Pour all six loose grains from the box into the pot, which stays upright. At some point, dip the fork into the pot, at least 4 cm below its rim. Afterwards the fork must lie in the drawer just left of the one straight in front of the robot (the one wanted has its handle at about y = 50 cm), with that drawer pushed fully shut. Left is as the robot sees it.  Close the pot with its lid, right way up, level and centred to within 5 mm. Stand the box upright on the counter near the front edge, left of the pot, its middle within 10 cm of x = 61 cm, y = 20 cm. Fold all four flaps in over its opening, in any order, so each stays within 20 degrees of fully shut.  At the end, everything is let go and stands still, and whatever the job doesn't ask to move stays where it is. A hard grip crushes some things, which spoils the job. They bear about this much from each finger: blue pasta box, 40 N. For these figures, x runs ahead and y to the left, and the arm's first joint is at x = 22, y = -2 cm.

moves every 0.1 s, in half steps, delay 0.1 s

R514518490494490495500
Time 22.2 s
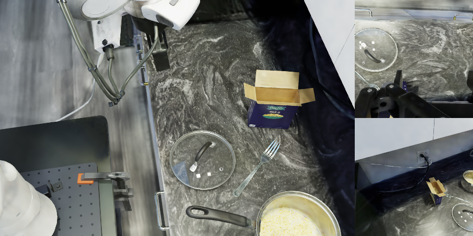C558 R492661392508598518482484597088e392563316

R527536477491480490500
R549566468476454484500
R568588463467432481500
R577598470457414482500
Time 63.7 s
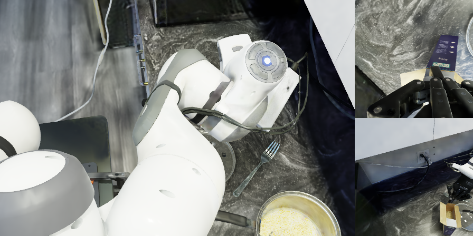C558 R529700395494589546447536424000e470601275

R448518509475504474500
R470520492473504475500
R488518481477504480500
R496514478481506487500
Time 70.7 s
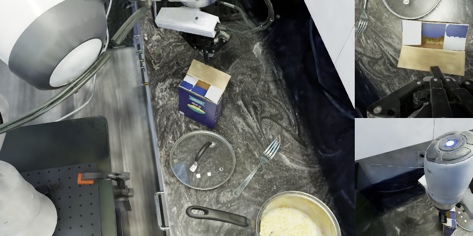C558 R521693413517596478414526544000e459573335

R542508542468502478500
R531550520479502486500
R518590499487502491500
R512586486492502494500
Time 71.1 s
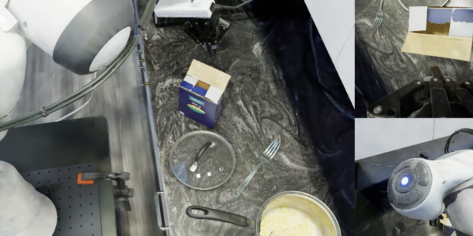C558 R524696418525590465416539539000e464579343

R508568485494502495500
R505524490498502494500
R503488491498500492500
R496464480500500492500
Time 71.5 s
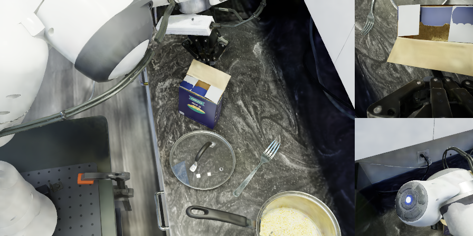C558 R523706415523590463416538539000e469583345

R487454464500498492500
R477452453500498492500
R471454444500498492500
R465468433503498491500
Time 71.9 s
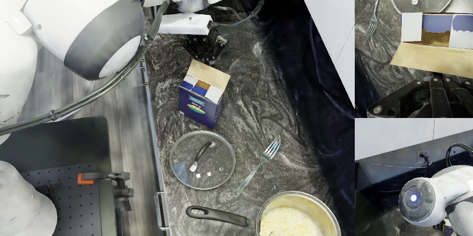C558 R522703413525590463417539540000e466580343

R461482426507498489500
R460494422510500486500
R462502422512502484500
R472498444512502484500
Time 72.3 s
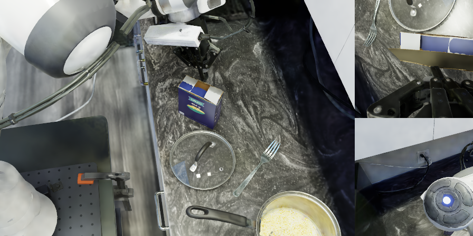C558 R518703406527591468418539541000e459573339

R482498462512500484500
R489502472507500488500
R491504478503500491500
R494490479
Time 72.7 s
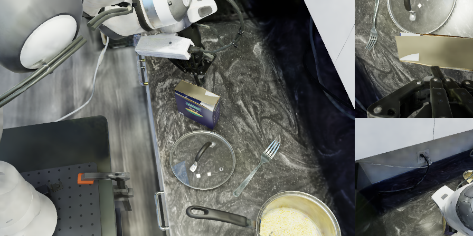C558 R516702402532591474420541544000e452569336

R494476481
R495476483
R495478485
R497480489
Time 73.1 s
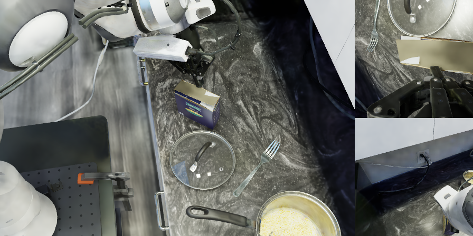C558 R516701401532591474421541545000e450568336

R497484490
R500486492
R500486492
R500486494
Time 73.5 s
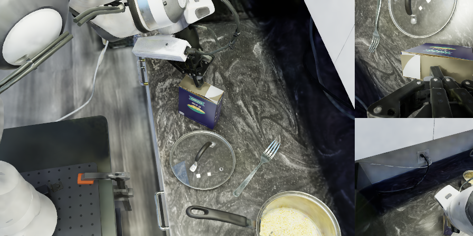C558 R515701400533591474421542545000e448567336

R498488494
R499492496
hold
hold
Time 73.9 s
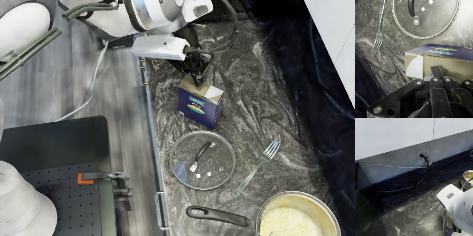C558 R515699399534590474421543544000e446566336

R501504502
R501504504
R501504504
R501504504
R501504504
R501504504
R501504504
R501504504
R494486500500496500500
R487468498501492498500
R458470486505478488514
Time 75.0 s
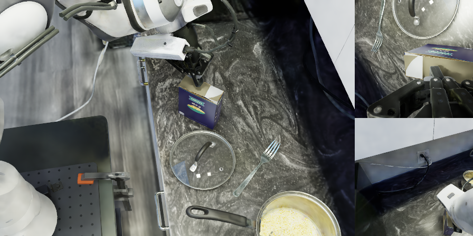C558 R515699400534591475420542543000e444566336

R432472470506466477508
R400490461505454469513
R385502458504448463500
R388518469502450466510
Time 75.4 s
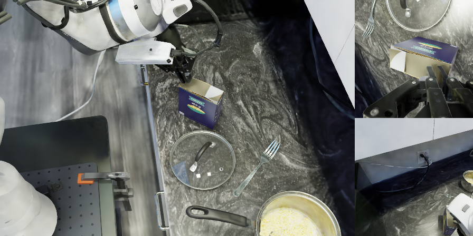C558 R505698402542590488416544531013e433562336

R397528485502456472500
R411540510503462482505
R421550535503466491500
R431560554503470497500
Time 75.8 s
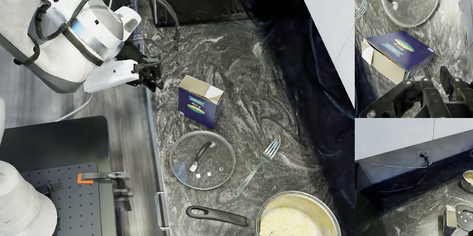C558 R488704401554584500416554509021e423561337

R437570567503474503500
R445576579502480508500
R449580595503482511500
R449590607504482513500
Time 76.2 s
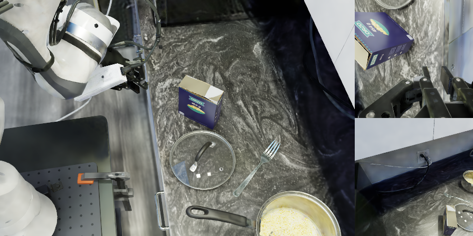C558 R478712407554584508416554495022e435564338

R449598614502482514500
R449614622502484514500
R449624628503482511500
R453634635507482508500
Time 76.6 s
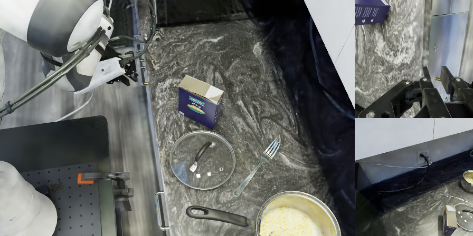C558 R469723422547587514414549486022e457575345

R459640640511484507500
R470642643517488501500
R480642646522490496500
R493630636527494492500
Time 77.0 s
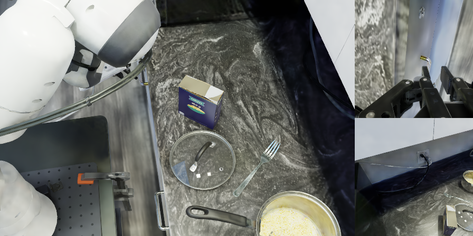C558 R463740440542588523414546479022e471594358

R500618625530498489500
R509592600528500487500
R514570579524502489500
R514544554518504490500
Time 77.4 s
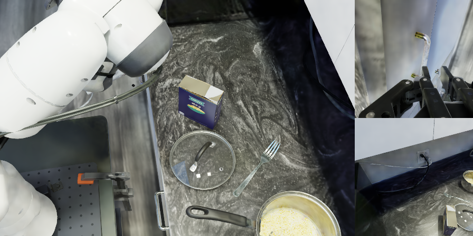C558 R461755456543583535416552482022e476612369

R513524536512504492500
R511512522508504493500
R509506516506502492500
R508504514506502492500
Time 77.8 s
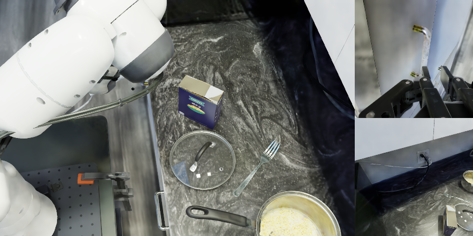C558 R462759460544581538416553485022e476617371

R506504513506502492500
R503504510505502494500
R502504506
R503502503
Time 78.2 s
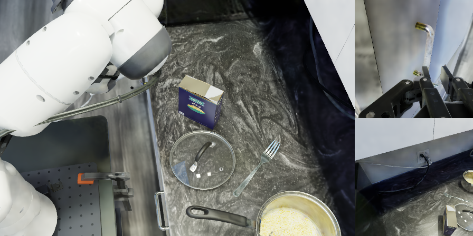C558 R463759461547579539418555487022e475618373

R504502499
R503502497
hold
hold
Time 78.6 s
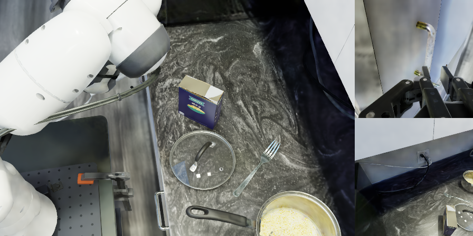C558 R463759462548578540418556487022e474618373

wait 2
R508512506
R517524514
R525536520
R526546523
R522548525
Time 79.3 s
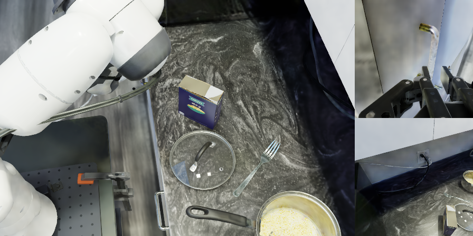C558 R466761463549578540418557489022e475620374

R516546526
R513542528
R511538528499494502500
R504526522498494501500
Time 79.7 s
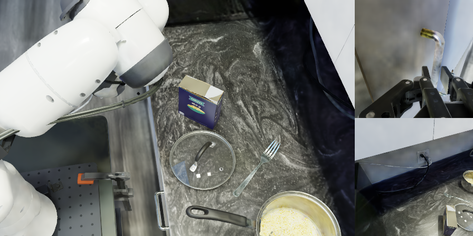C558 R470767465549578539418556490022e476626375

R501516516496494501500
R495508512496494501500
R495504510496494501500
R494502508496494501500
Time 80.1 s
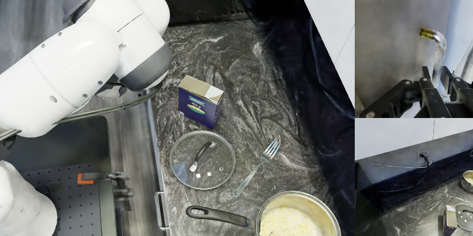C558 R471770467549578539418557490022e476629376

R495502506496494501500
R497502503
hold
hold
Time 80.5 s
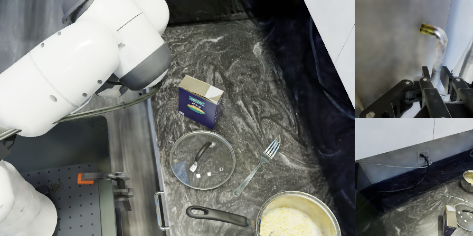C558 R471770468548578540418556488022e475629376

hold
hold
hold
hold
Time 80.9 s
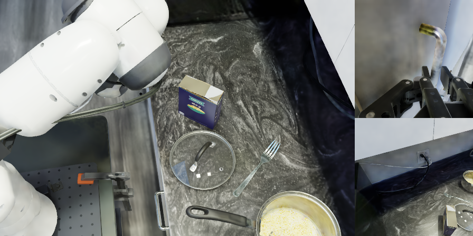C558 R470770468548579539418556487022e475629376

hold
R500498500500500500478
R500498500500500500478
R500498500500500500481
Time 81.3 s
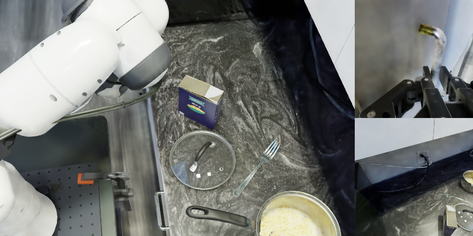C558 R470770467548579539418556487016e475629376

R498498501500500500489
R498500501500500500489
R498500501500500500489
R498500501
R498500501
R498500501
R498500501
R487500498
R474500495
R447500491
R419500487
R388500482
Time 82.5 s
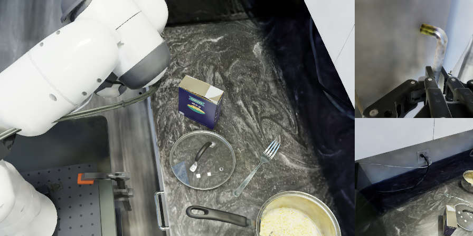C558 R469770467548579539418556487012e474629377

R364500479
R349500477
R346500476
R349500477504498505490
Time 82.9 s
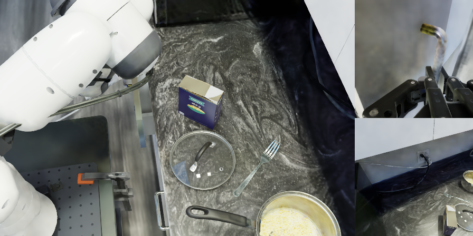C558 R455770465549578538419557487012e470628381

R355500477504500505490
R366500480
R377500481
R397500483
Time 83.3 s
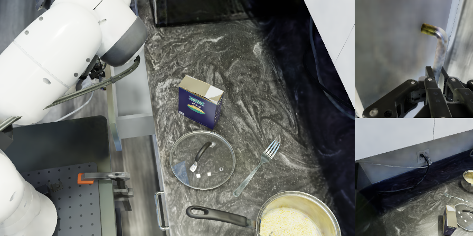C558 R436770462549579538419557486012e462628387

R414500486
R443500490
R465500494
R480500498
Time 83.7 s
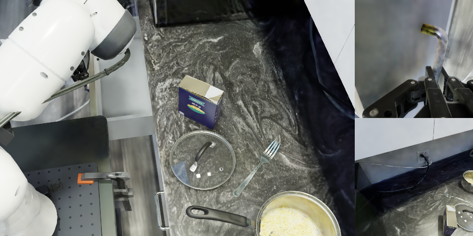C558 R425770461548579539419557486012e457628390

R489500497
R489500499
R491500498
R493500498
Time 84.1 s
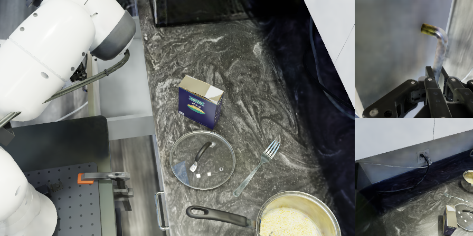C558 R424770460548579539419557486012e457629391

R496500499
hold
hold
hold
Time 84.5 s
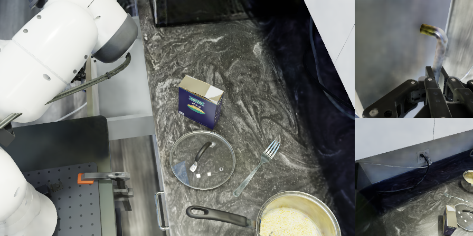C558 R424770460548579539418556487012e458630390

hold
hold
R500500500500498500515
R500500500500498500515
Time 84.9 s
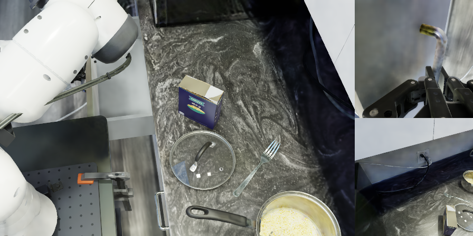C558 R424770460547579539418556488012e459630390

R500500500500498500515
R506498500499498498506
R511496503
R511496503
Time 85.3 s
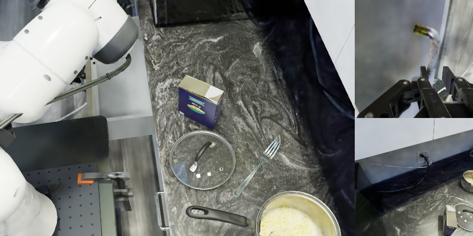C558 R422771460547579539417555488027e459630390

R511496503
R511496503
R511496503
R509496503
R507496504
R496484495
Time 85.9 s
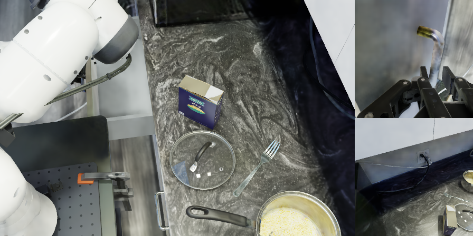C558 R423771460547579539418555488027e459630390

R489474485
R477456473497500505500
R466442464493502512500
R456418457483508539500
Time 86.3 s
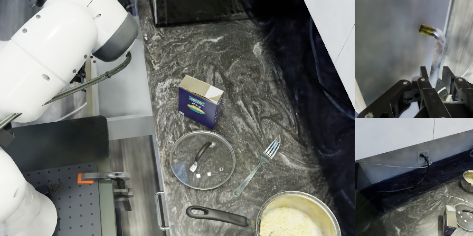C558 R422768459546579540417555487027e460627389

R453400454472514561500
R473386445468518573506
R492380438466520575506
R514384421468520568506
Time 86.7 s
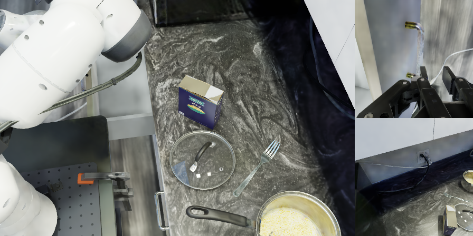C558 R415756455523594526405527488030e468618380

R523392411469522562500
R539398400472522552500
R550402397474522544500
R566408392477522534500
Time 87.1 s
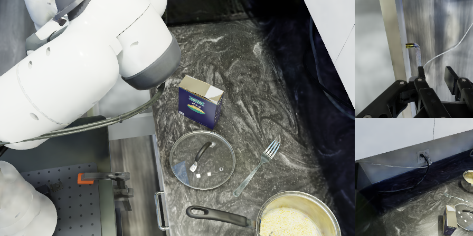C558 R421741444495599510400495498033e481609359

R577412389481522527500
R589418385482522518500
R600422382480520510500
R610426379480518504500
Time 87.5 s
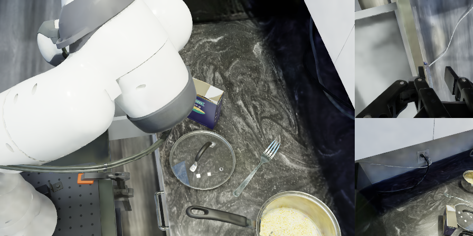C558 R435729429481598503403480512033e486602336

R614430380481518499500
R618434380482518495500
R621438382483516493500
R624442385484516488500
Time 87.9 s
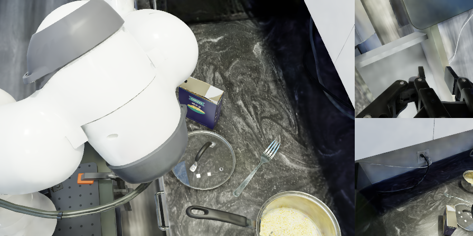C558 R454720413480598497405481524033e482593316

R626444386484516488500
R627448388483516486500
R628450390483516486500
R630454392486516488500
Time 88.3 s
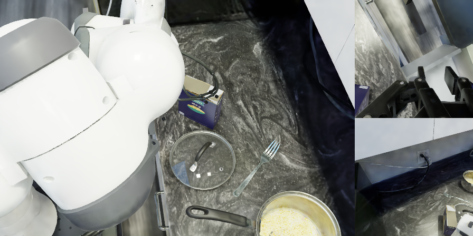C558 R475714396485599492407489535033e473586301

R631456393486516488500
R638458397486516490500
R641460401486516490500
R644468404487518491500
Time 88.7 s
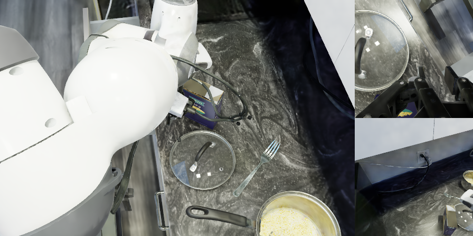C558 R495710379491599487410497544033e465581294

R646476403489518493500
R649492405490518495500
R649502405491520497500
R645526412494518500500
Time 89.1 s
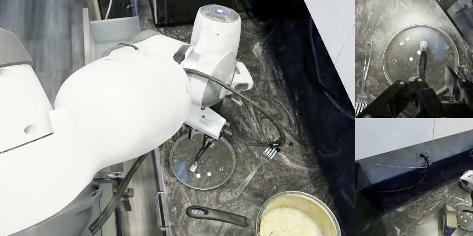C558 R516709364494598484415503553033e462580292

R639548422494518502500
R616570448499514504500
R594590472505512509500
R563588495508508512500
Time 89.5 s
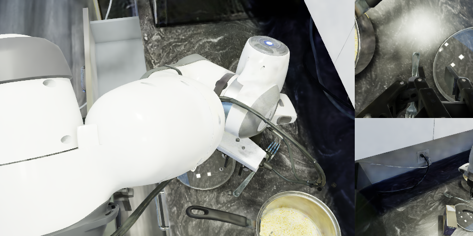C558 R535715349493598481421507561033e468584293

R543582510510506512500
R527556519509504510500
R517534520506502506500
R512516519504500505500
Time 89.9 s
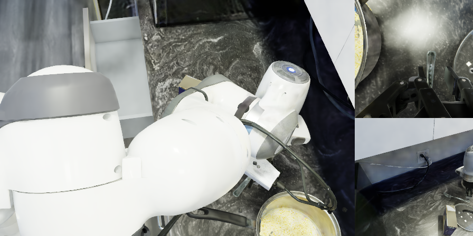C558 R541725347489598484423502564033e475593291

R509508516
R506506513
R505506511
R503508510
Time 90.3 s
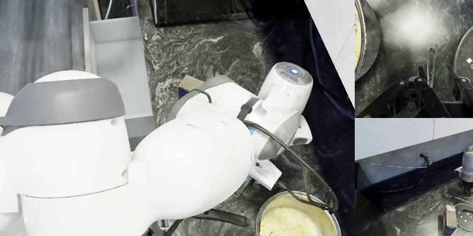C558 R542726348489598485423501564033e476595291

R502506506
R499506504
R498502501
hold
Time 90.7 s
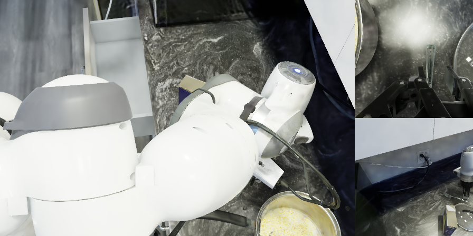C558 R542727349487598485423500564033e478596291

hold
R499496498
R499496498
R499496498
R498496499
R498496499
R498496499
R504506505
R510516514
R517524520
R520530525
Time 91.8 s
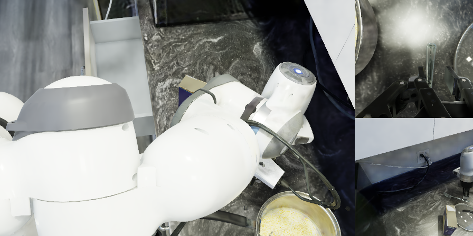C558 R543728350487598485423500564033e478597292

R521532527
R520534525502500499500
R520534523
R519534521
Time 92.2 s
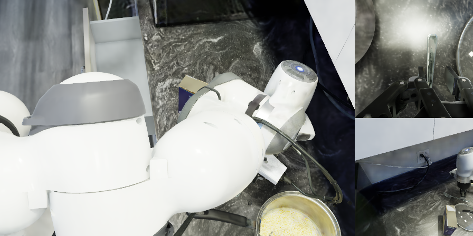C558 R545730352487598484422500563033e481599295

R520534519
R520532519
R517528516
R512522511
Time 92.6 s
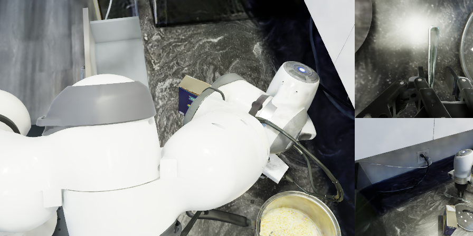C558 R546733355487598484422499563033e483602296

R509516508
R508514506
R507512504
R507512504
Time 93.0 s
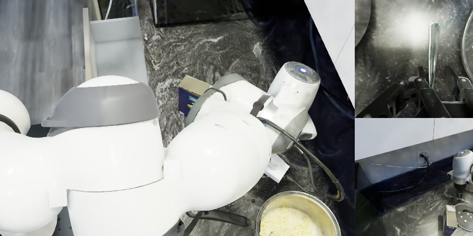C558 R547734355487598485422499563033e484603296

R506512505
R504510505
R501506504
R501504502
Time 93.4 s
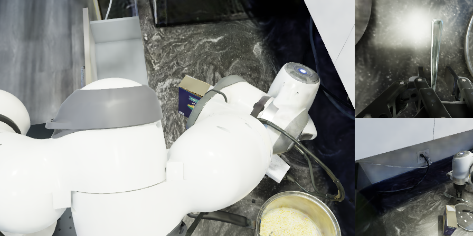C558 R548735356487598484422500563033e485604297

hold
hold
hold
hold
